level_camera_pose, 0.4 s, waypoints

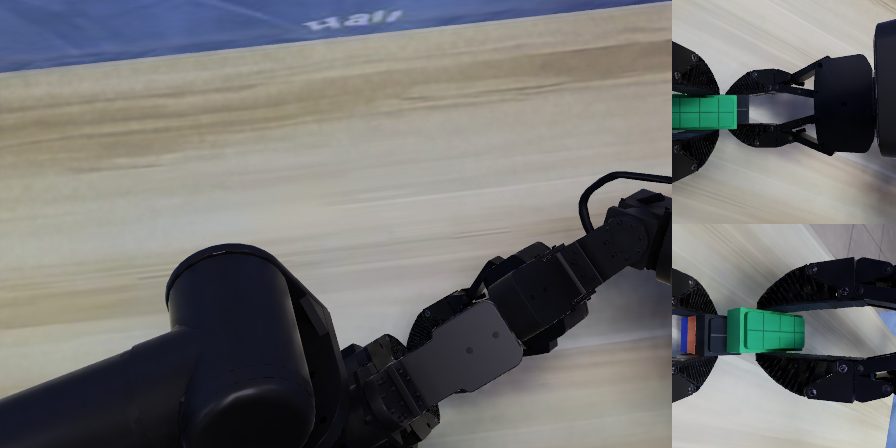R 90 934 46, -63 66 -40, -53 0 85, 31. L 62 866 25, 28 95 17, 51 1 -86, 31. Camera 972, 0 98 19, 100 0 0
R523734261437566460447500585031 L515716256528595517551501414031

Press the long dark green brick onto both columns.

R523734261436566460447500585000 L514717256528595517551501414000
